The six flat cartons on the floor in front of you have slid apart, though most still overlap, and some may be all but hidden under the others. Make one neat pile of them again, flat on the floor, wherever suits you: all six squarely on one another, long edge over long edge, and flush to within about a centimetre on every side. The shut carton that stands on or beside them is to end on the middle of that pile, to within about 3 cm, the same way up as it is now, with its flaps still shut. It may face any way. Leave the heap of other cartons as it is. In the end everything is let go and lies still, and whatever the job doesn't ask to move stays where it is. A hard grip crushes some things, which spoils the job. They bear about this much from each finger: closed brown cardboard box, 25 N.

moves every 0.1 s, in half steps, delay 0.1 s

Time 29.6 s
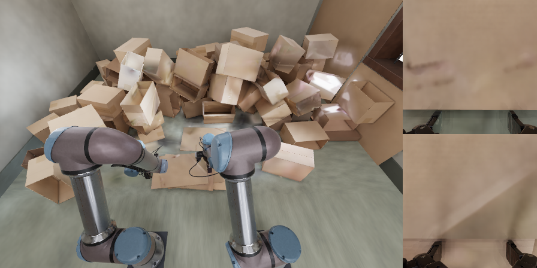C548 R506757403500600500492500600087 L404758394500600500508501400088

R496504499 L502504498
R494502499 L506502499
R492502498 L508502500
R490500500 L510502500
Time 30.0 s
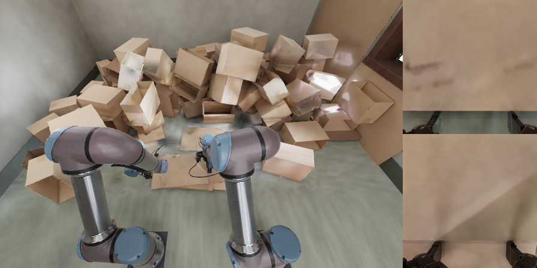C548 R506758403500600500492500600087 L405758394500600500508500400088

R490500500 L510502500
R489498502 L510502500
R492498500 L508500502
R492498500 L508500502
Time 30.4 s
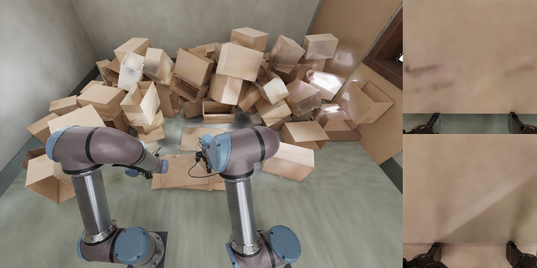C548 R505758403501600500492501600087 L405759394499600500508500400088

R492490500 L508494502
R492484500 L508486500
R492474500 L508476500
R491464502 L508466502
R491466502 L508472502
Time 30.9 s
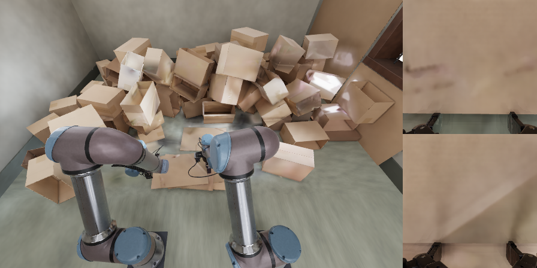C548 R505757402501600499492501600087 L405758394499600500508500400088

R491474504 L508478502
R491480504 L508486502
R491486504 L508492502
R491490504 L508496502
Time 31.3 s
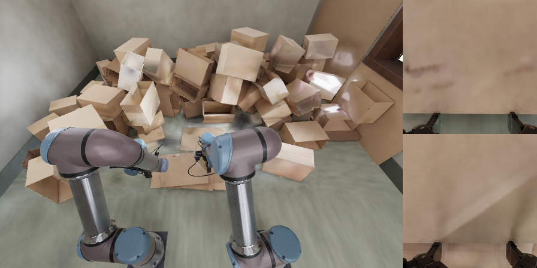C548 R505755402501600499492501600087 L405755394499600500508500400088

R491490504 L508496502
R491492504 L508498502
R491492504 L508498502
R491492504 L508498502
R491492504 L508498502
R491492504 L508498502
R491492504 L508498502
R491492504 L508498502
R491492504 L508498502
R491492504 L508498502
R496492511 L512498511
R500492518 L516498520
R507492526 L523498529
R512494533 L527498538
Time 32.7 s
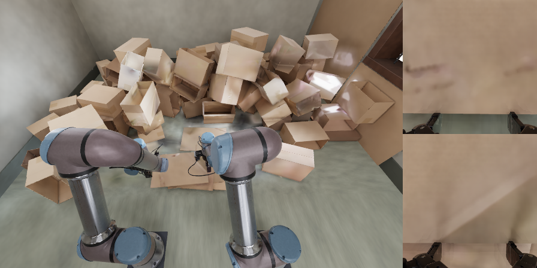C548 R505754403501600499492501600087 L406755395499600500508500400088

R515496536502502502500 L530500541498502498500
R517496538 L532498545
R517496538 L534498546498504498500
R517496538 L534498546
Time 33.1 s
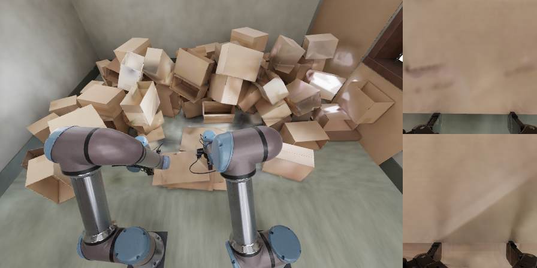C548 R508754407501600500493501600087 L408755399499600500508500400088

R517496538 L534500546
R517496536502502502500 L532500543
R517496538 L532500545
R517496538 L534500546501504496500
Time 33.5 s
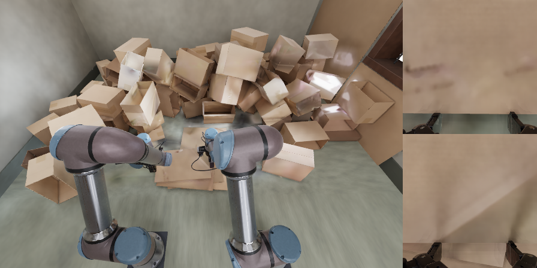C548 R510754411501600500493500600087 L411755404499600500507500400088

R517496538 L534498546
R517498538500502502500 L534498546
R517498538 L534498546
R517498538 L533498548
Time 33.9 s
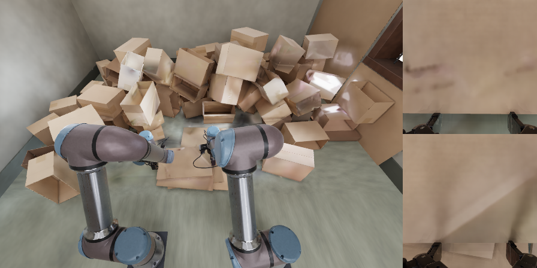C548 R513754415501600500494500600087 L414755409499600500506500400088

R517496538 L533500548500504498500
R517496536500502502500 L532500545
R517496536 L532498545
R517498536 L532498545
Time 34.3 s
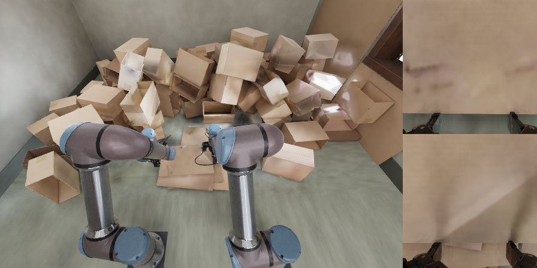C548 R516754420501600500495501600087 L417755415499600500505500400088

R517498538502502502500 L534498546
R517498538 L534498546
R517496538 L534498546500504498500
R517496538500502502500 L534500546
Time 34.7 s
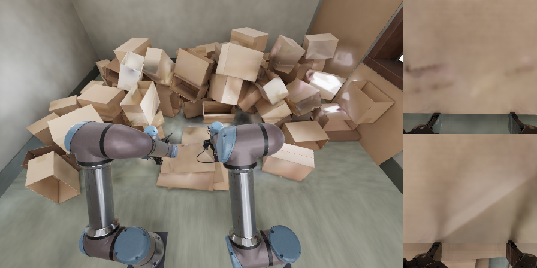C548 R519754424501600500496500600087 L419755419499600500505500400088

R517496538 L534500546
R515496538 L532500545
R515498538500502502500 L532498545
R515498538 L532498545498504498500
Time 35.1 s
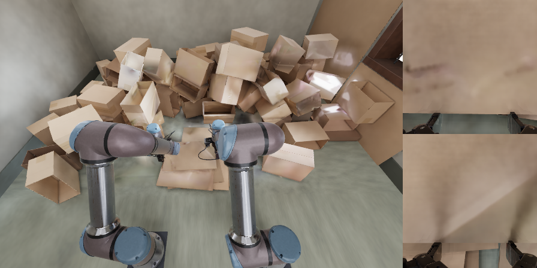C548 R522754428501600499497501600087 L422755425499600500504500400088

R515498538 L534498546
R517496538502502502500 L534498546
R517496538 L534498546
R517496538 L534498546
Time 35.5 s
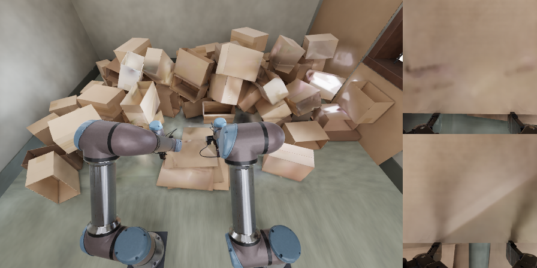C548 R525754433501600499498501600087 L425755430499600500503500400088

R517496538502502502500 L534498546500504498500
R515496536 L534500544
R517498536 L534500544
R517498536500502502500 L534500544
